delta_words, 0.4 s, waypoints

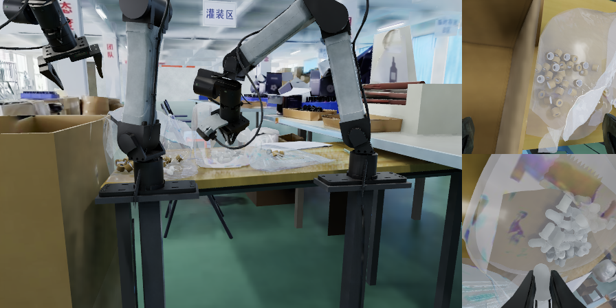R -5 140 960, -2 84 55, -63 -44 64, 12. L -387 -37 843, 8 81 58, 90 -30 31, 97. Camera 220, 0 19 98, 100 0 0

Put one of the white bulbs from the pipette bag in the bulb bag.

R left 4 up 3 near 4 ccw 1 tipleft 1 close 4 L right 0 open 1
